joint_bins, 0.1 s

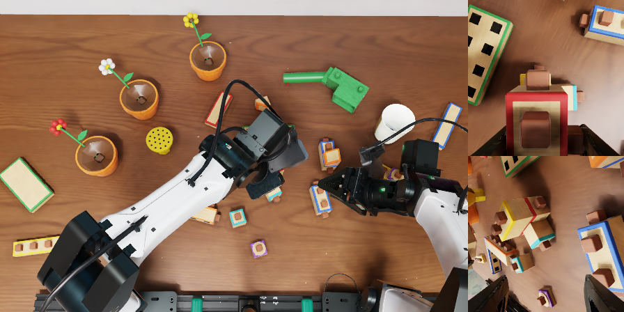R joints -10 78 36 -38 -49 12, 241 -170 100, 26 72 -65, -20 -62 -76, 51. L joints -45 97 70 -41 7 19, 268 -37 127, 20 -35 -92, -90 -43 -3, 42. Camera 24 31 901, 34 0 -94, 0 -100 0

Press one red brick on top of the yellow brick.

127 130 128 128 126 128 146 128 129 127 129 128 128 0
